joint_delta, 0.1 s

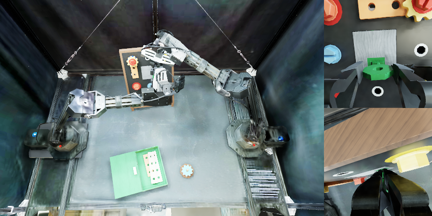R joints -30 30 -48 -7 89 75, 289 6 250, 25 19 -95, -22 -94 -25, 0. L joints 8 36 -31 62 96 0, 257 17 234, 85 26 -46, 47 0 88, 40. Camera -286 -20 962, 44 -1 -90, -1 -100 0

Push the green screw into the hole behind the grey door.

R487503502507490495500 L490511505519500495460
